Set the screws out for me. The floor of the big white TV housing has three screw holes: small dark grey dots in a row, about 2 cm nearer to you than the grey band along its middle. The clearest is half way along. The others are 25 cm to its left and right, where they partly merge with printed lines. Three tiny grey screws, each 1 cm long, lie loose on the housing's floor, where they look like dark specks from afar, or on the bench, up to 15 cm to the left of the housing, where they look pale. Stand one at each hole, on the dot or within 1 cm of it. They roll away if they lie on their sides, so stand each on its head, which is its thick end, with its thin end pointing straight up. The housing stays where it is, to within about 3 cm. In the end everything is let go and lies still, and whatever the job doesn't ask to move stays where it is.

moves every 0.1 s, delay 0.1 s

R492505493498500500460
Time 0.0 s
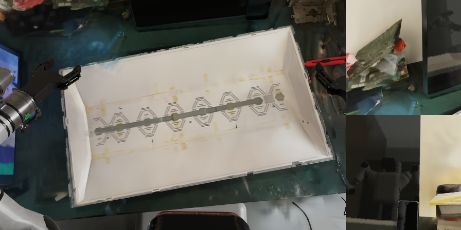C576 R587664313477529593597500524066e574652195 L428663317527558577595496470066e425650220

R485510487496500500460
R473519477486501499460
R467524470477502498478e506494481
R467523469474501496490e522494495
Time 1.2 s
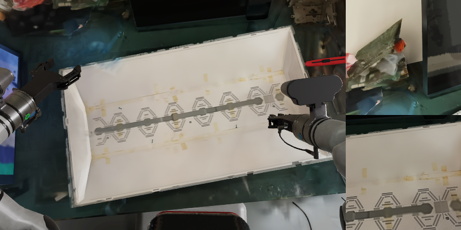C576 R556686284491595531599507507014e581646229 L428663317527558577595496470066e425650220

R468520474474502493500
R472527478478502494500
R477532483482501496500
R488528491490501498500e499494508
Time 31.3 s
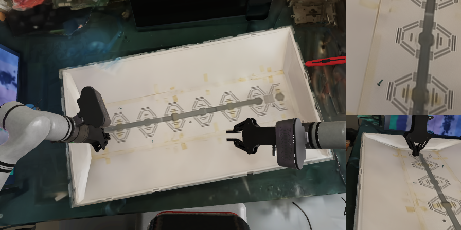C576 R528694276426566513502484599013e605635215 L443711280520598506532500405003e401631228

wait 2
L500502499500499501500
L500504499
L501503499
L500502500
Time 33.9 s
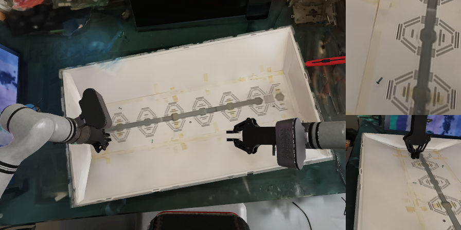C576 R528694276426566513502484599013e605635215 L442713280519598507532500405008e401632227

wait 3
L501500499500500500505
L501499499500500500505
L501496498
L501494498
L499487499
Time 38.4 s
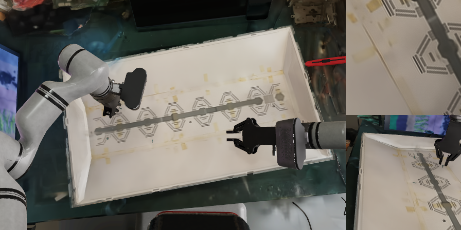C576 R528694276426566513502484599013e605635215 L449712303496600503468502405013e422622258

L501502500
L500502500
L500502500
L500502500
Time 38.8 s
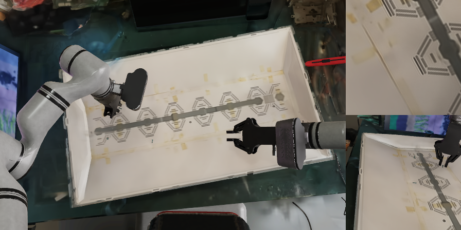C576 R528694276426566513502484599013e605635215 L449713303496600503468502405013e422623258

L500503500
L500503500
L500503499
L500500500
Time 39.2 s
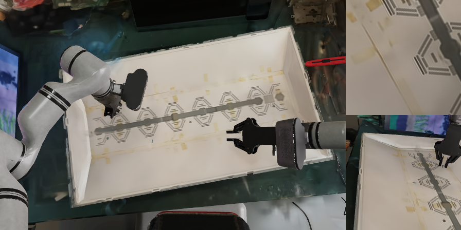C576 R528694276426566513502484599013e605635215 L449713303496600503468502405013e422623258

hold
L500499500
L500498499
hold
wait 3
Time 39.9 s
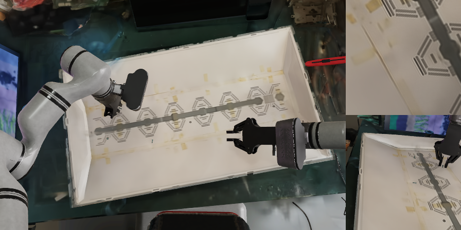C576 R528694276426566513502484599013e605635215 L449713303496600503468502405013e422623258

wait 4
L501500500
L501502500
L501504500
L501504500500500500495
L500503500500500500495
L500503500500500500495
L501502502501500500495
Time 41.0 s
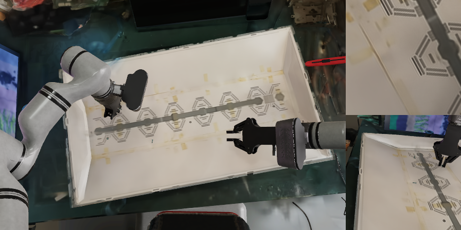C576 R528694276426566513502484599013e605635215 L449714302496600502469501405005e422623258

L501502502
hold
hold
hold
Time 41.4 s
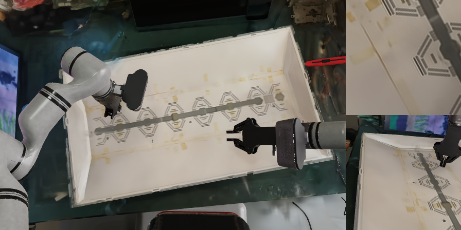C576 R528694276426566513502484599013e605635215 L449714303496600503469502405003e422623258

L500499500500501500506
L500498500
L500493500
L500489501
L500485502
L500483501
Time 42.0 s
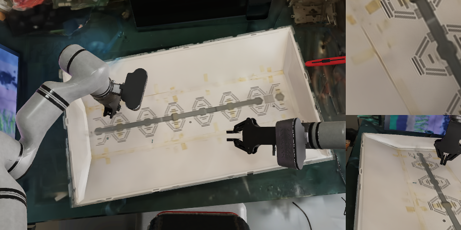C576 R528694276426566513502484599013e605635215 L449710302496600503468501405003e422622258

L500489501
L500496501
hold
hold
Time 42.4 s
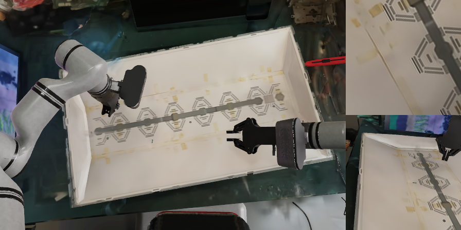C576 R528694276426566513502484599013e605635215 L449707303496600503468501405003e421620259

L501491500
L502483499
L515483494501499496500
L526487488501498492500
L520494489500499493500
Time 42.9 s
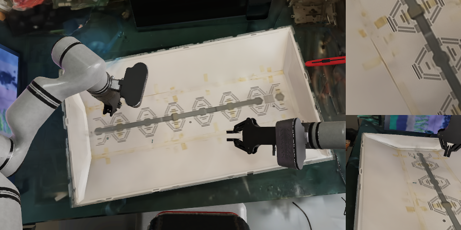C576 R528694276426566513502484599013e605635215 L454701301500600504470504405003e419620258

L520499489501498491500
L528502487501496486500
L521503489500497489500
L520504489500497489500
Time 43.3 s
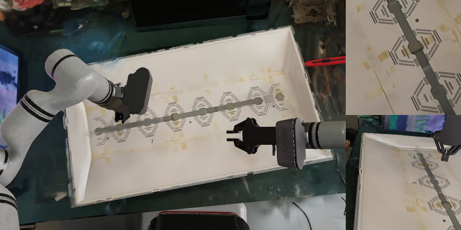C576 R528694276426566513502484599013e605635215 L464701296516599505474509404003e415624252

L528503488501497485500
L531504484500496482500
L530504485500496482500
L530504485499496482500
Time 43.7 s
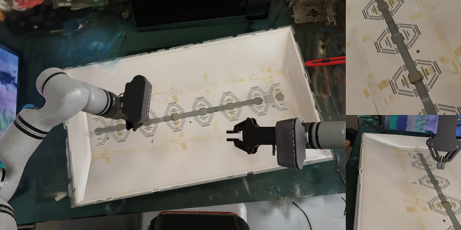C576 R528694276426566513502484599013e605635215 L475702291537592507481515403003e412631244

L530504485499496482500
R487496499500499504500 L531503485499495482500
R474491498500499507500 L533503484499495482500
R465494498500498510500 L531502486498497484500
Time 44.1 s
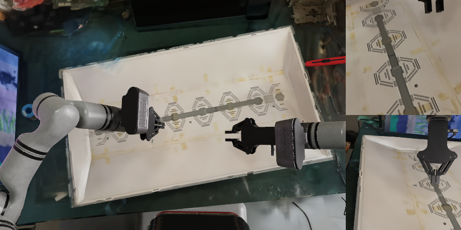C576 R524693276423563512503484599013e603637215 L487703285559580509491518402003e412639233

R465500499500498510500 L526502488498498488500
R470503500499499509500 L521501491499498491500e512514483
R474501500500499508500 L517502492499498492500e511512485
R483500500500499505500 L511502494499498495500
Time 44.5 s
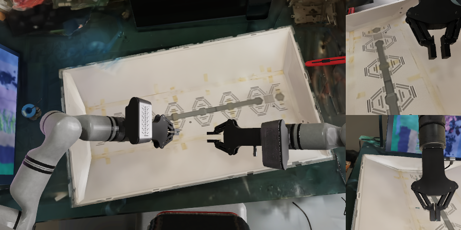C576 R513694276416553511502484599013e598641217 L496703280569571509495517402003e415644226

R488503500 L510501496499499497500
R491506501 L511501496500500497500
R491507501 L510502496
R492505501 L508501496500499498500
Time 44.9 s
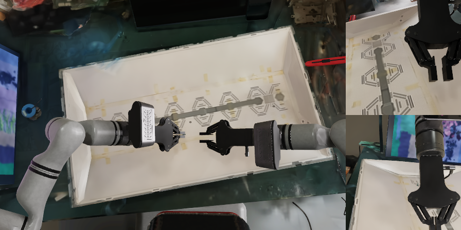C576 R509696276415552510502484599013e595643217 L499704279572569509497517401003e417646224

R493505501500500501500 L507501497
R494505501 L507501497500500498500
R493504500 L507501497
R493504500 L507501497499499498500
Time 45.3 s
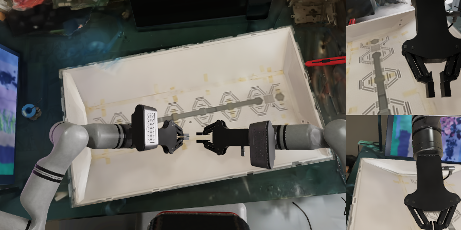C576 R507697276415551510502484599013e593644218 L502704278574567510497517401003e418647222

R495503500 L504501498
R497501501 L502501499
hold
hold
